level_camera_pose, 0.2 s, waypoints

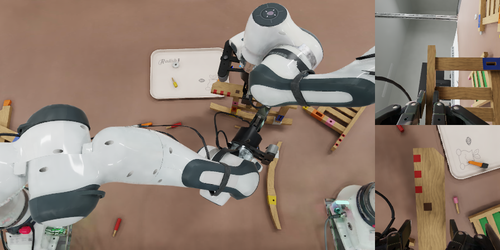R 172 842 423, 4 100 -1, 24 0 97, 59. L 235 849 385, 54 -3 84, 5 100 0, 12. Camera 1034, -2 94 35, 100 2 0
R543711356504600499524500597059 L559712346554497584505600500012

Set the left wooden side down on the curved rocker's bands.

R543713356504600498524501597059 L559712346554497584505600500000
